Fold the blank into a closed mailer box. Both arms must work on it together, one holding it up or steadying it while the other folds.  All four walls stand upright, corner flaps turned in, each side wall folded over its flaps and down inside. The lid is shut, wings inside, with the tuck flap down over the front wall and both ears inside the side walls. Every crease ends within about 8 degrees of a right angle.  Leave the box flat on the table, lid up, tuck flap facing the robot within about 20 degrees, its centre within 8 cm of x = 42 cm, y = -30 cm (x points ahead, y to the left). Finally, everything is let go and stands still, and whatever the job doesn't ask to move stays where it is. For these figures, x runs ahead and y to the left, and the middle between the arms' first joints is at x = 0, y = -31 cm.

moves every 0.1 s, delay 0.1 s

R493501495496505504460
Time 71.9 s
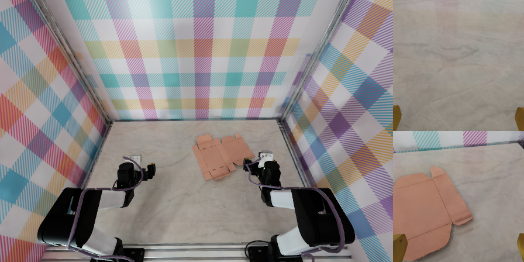C550 R574692357503539592600503495093 L428700356502550587600496500093

R486503490491510509460
R481504484487514512469
R483499483486518513491
R486496485487521513495
R487497484486522513500
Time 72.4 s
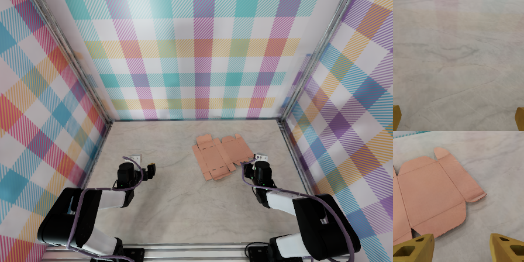C550 R566695352507552585598512486046 L428700356502550587600496500093

R485497483487521514500
R485494483488521515500
R483490484490521515500
R481488485490521516500
R480487485491521516500
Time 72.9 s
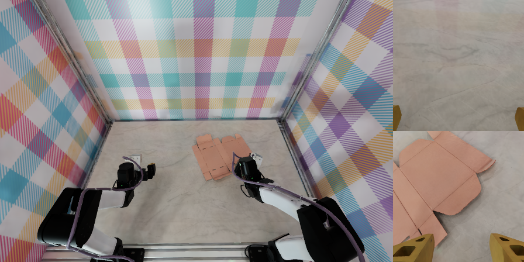C550 R557695348512565575592522467046 L428700356502550587600496500093

R481488484490521516500
R481491483489520516500
R481494482488520515500
R480498482487520515500
R478499481486519515500
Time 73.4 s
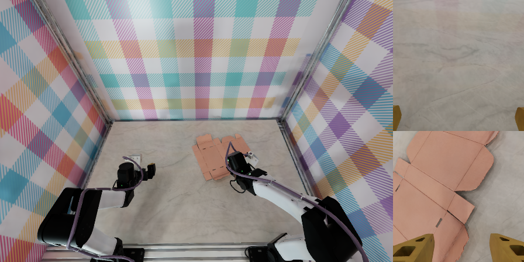C550 R546689344510575565575537445046 L428700356502550587600496500093

R476499481486519516500
R475498481486518516500
R483499484489513512500
R485500485489512511500
R486500485489511510500
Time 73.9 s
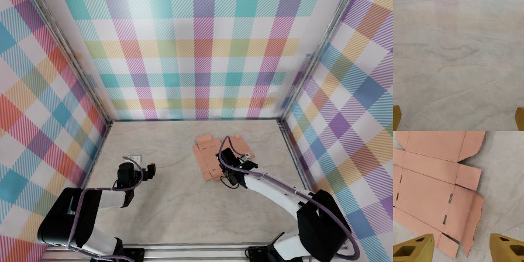C550 R537688341506583555557542429046 L428700356502550587600496500093

R483498487490511510500
R487498489492508507500
R489497491494507506500
R491497493494507505500
R490496494495506505500
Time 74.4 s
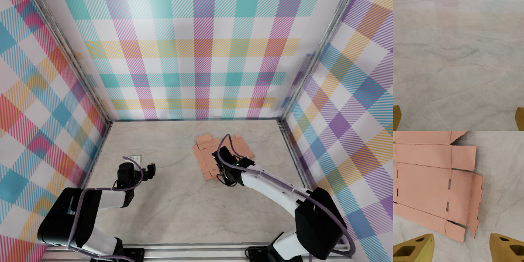C550 R532688339502587548543543421046 L428700356502550587600496500093

R489496495495506505500
R490496494496506504500
R490496495496506504500
R493497495496504503500
R496498495496503502500
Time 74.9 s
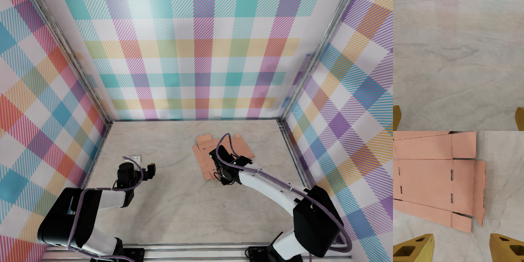C550 R528686339499588547535544417046 L428700356502550587600496500093

R498498495496502500500
R499498496497501499500
R499498496497500499500
R499499496
R499499496497500499500
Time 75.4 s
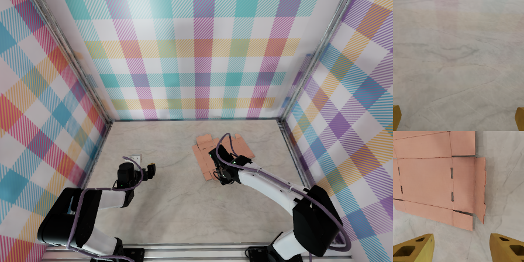C550 R528686339499589546532544416046 L428700356502550587600496500093

R499499496497500499500
R499499496497500499500
R499499496497500499500
R499499496497500499500
R499499496
R499499496
R500500497
hold
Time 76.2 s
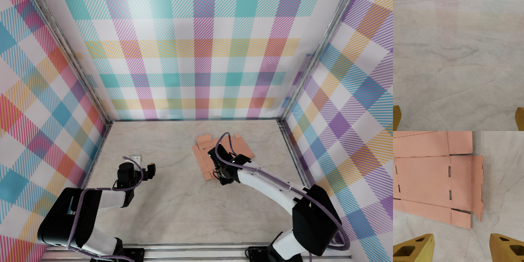C550 R527686338499589545533542415046 L428700356502550587600496500093

hold
hold
hold
R503511507507501503490
R507523513514501507490
R511535516517501508495
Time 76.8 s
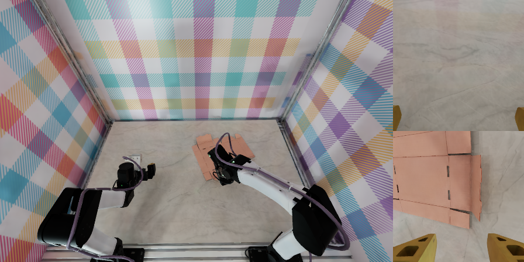C550 R527688337499589545532542415039 L428700356502550587600496500093

R511528520519501509500
R503508527521500510500
R498501527517499508500
R497502522512499504500
R500506517507499501500
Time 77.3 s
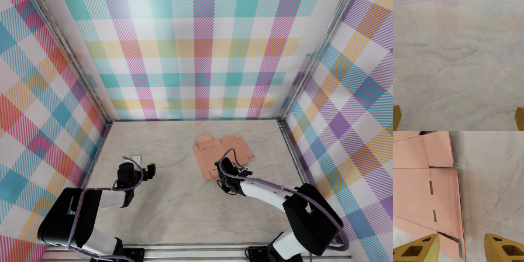C550 R532702338496585553528552419036 L428700356502550587600496500093

R504513511503499499500
R506513508501499498500
R506510507
R505509506501498498500
R504509506501498498500
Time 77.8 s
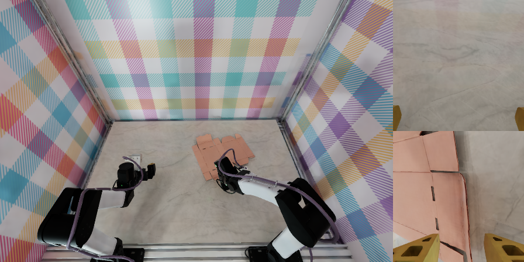C550 R531705342495584555527554420036 L428700356502550587600496500093

R505510506501498498500
R504506506
R503502506503498500500
R502500506503498500500
R502500505503498500500
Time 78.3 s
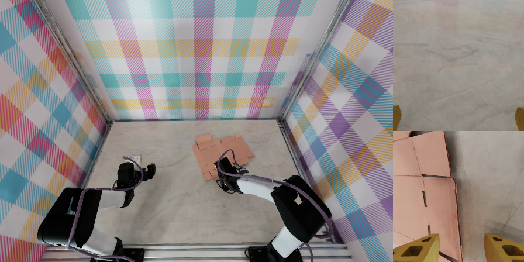C550 R532708342497585553528551419036 L428700356502550587600496500093

R503500505503499500500
R503500505503499500500
R503500505503499499500
R503500505503499499500
R503500504
R503500504
R503500504
R503500505503499499500
R503500505
R503501504
R504501503
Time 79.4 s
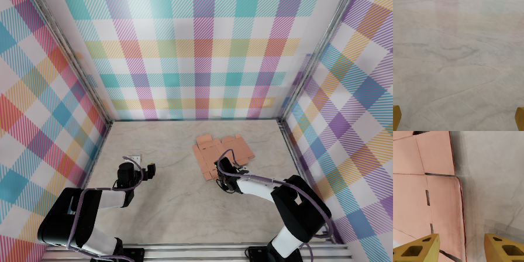C550 R532708343496584554528553420036 L428700356502550587600496500093

R504501503
R504501502
R504501503
R504501502
R504501502
R504501502
R504501502
R504501502
R505502502
R505502501
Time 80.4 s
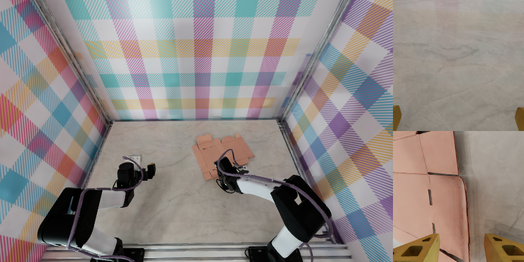C550 R531708343495584555529553420036 L428700356502550587600496500093

R504502500
R503501500
R503501499
R503502499500500499464
R503502499500500499464
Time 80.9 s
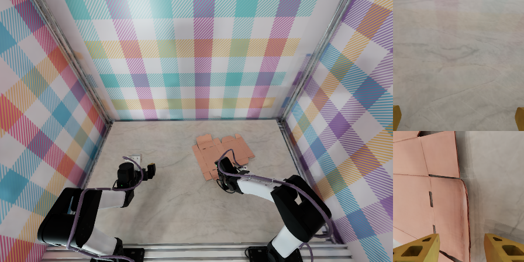C550 R532708344495583555529554421026 L428700356502550587600496500093

R503501499500500499484
R502501500
R502501499
R502501500
R502501499
R502501499
R500501499500500501499
R498501499499499502499
R501499497499492502499
R504498494499484503499
